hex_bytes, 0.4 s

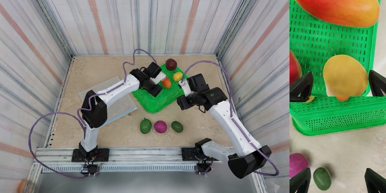R 202 743 401, -19 88 43, 89 -3 45, 66. L 56 810 513, 33 89 32, 70 0 -71, 69. Camera 956, 0 87 49, 100 0 0

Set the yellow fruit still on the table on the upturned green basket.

8008008008008008004F75F07F65B28007FE800433
